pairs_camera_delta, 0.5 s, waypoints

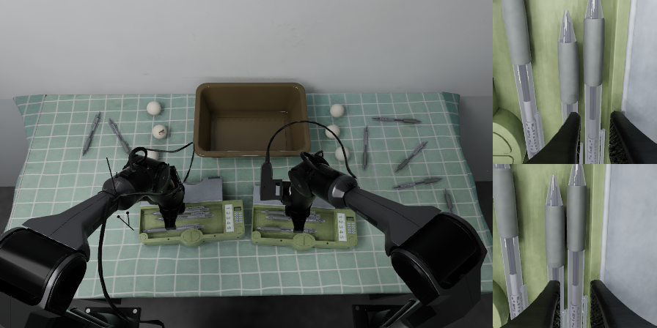R 115 111 843, 0 44 90, 6 -90 44, 17. L -166 104 840, 4 44 90, -8 -89 44, 16. Camera 871, 1 -43 -91

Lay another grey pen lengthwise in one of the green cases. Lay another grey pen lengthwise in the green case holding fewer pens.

R: position x=+48 y=-6 z=-35 rotation rx=-0.8 ry=+4.2 rz=+4.2 grip=+1 | L: position x=-25 y=-46 z=-18 rotation rx=+1.7 ry=+2.6 rz=+9.1 grip=+6
